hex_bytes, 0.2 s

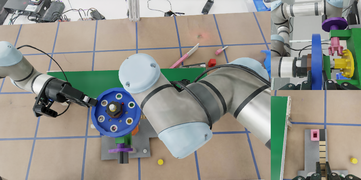R 76 573 162, 27 96 1, 7 -1 -100, 10. L -150 508 181, 92 -10 -38, 11 99 1, 19. Camera 807, -4 91 41, 100 5 0

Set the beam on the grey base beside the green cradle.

7F57F7813800800800FFF800800800800800800FF5
